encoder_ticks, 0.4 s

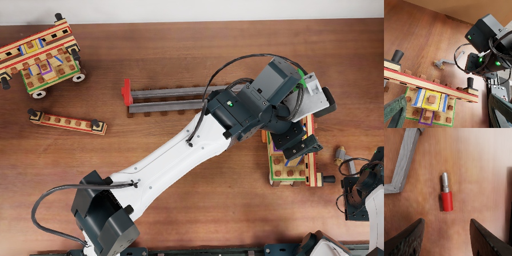R joints -36 67 31 -45 13 57, 128 -386 57, -2 -25 -97, -100 7 0, 51. L joints -52 110 104 -37 29 10, 257 -213 280, 0 -80 -59, -96 -16 22, 91. Camera 31 29 898, 35 0 -94, -3 -100 -1
1637,2815,2396,1538,2193,2699,51,1453,3302,3227,1627,2381,2156,91

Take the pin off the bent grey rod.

1611,2830,2369,1598,2182,2622,51,1452,3303,3231,1626,2381,2155,91
